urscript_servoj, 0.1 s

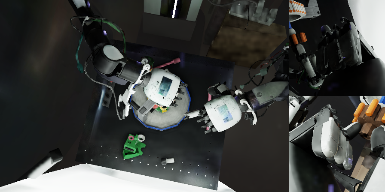R joints 11 -86 93 -129 58 68, 445 17 244, -48 13 -87, -28 -96 1, 18, tips 20 93 71, 20 49 76, 16 74 8, 35 72 0, 52 73 -14. L joints 3 -55 84 -76 41 121, 477 146 214, -41 -73 -54, 85 -53 7, 89, tips 30 -127 71, 26 -12 75, 20 -72 11, 36 -69 -3, 50 -67 -14. Camera 735 22 1182, -25 -5 -97, -22 98 0
servoj([0.1935, -1.4961, 1.6272, -2.2473, 1.0154, 1.1907]) # right
rq_move(207) # right
set_thumb([0.020, 0.093, 0.071]) # right
set_index([0.020, 0.049, 0.076]) # right
set_middle([0.016, 0.074, 0.008]) # right
set_ring([0.035, 0.072, 0.000]) # right
set_little([0.052, 0.073, -0.014]) # right
servoj([0.0455, -0.9565, 1.4697, -1.3253, 0.7101, 2.1154]) # left
rq_move(16) # left
set_thumb([0.030, -0.127, 0.071]) # left
set_index([0.026, -0.012, 0.075]) # left
set_middle([0.020, -0.072, 0.011]) # left
set_ring([0.036, -0.069, -0.003]) # left
set_little([0.050, -0.067, -0.014]) # left

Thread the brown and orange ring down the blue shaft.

servoj([0.1789, -1.4923, 1.6254, -2.2338, 1.0023, 1.1760]) # right
rq_move(255) # right
set_thumb([0.020, 0.093, 0.072]) # right
rq_move(0) # left
set_index([0.026, -0.013, 0.075]) # left
